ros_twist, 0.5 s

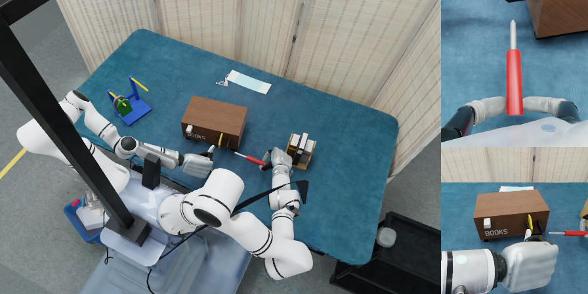R 382 -241 54, -5 65 -75, 100 1 -6, 17, tips -2 97 118, -15 113 148, -15 87 76, -34 78 72, -51 80 66. L 285 -39 74, 58 7 -81, -7 -99 -13, 7, tips 0 96 114, 21 109 145, 21 87 84, 37 78 73, 54 80 67. Camera -237 -341 1155, 48 22 -85, 42 -91 1

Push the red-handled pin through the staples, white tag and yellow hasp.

right_twist: {linear: {x: 0.026, y: 0.031, z: 0.039}, angular: {x: -0.01, y: -0.01, z: 0.20}}
right_gripper: {position: 0.000}
right_thumb: {thumb_x: 0.000, thumb_y: 0.000, thumb_z: 0.000}
right_index: {index_x: 0.000, index_y: 0.000, index_z: 0.000}
right_middle: {middle_x: 0.000, middle_y: 0.000, middle_z: 0.000}
right_ring: {ring_x: 0.000, ring_y: 0.000, ring_z: 0.000}
right_little: {little_x: 0.000, little_y: 0.000, little_z: 0.000}
left_twist: {linear: {x: -0.001, y: -0.049, z: -0.023}, angular: {x: 0.02, y: 0.07, z: 0.04}}
left_gripper: {position: 0.000}
left_thumb: {thumb_x: 0.000, thumb_y: 0.000, thumb_z: 0.000}
left_index: {index_x: 0.000, index_y: 0.000, index_z: 0.000}
left_middle: {middle_x: 0.000, middle_y: 0.000, middle_z: 0.000}
left_ring: {ring_x: 0.000, ring_y: 0.000, ring_z: 0.000}
left_little: {little_x: 0.000, little_y: 0.000, little_z: 0.000}
